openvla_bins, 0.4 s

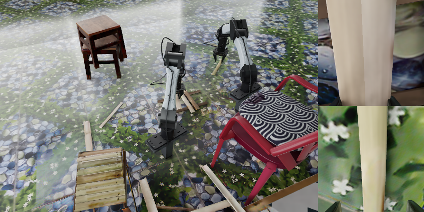R 466 -353 1782, 1 73 68, 89 31 -34, 48. L 109 -53 1464, 3 71 71, 98 -16 12, 31. Camera 1049, -1 -72 -70

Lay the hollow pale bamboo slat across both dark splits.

128 128 128 128 128 128 126 139 138 148 127 122 123 68
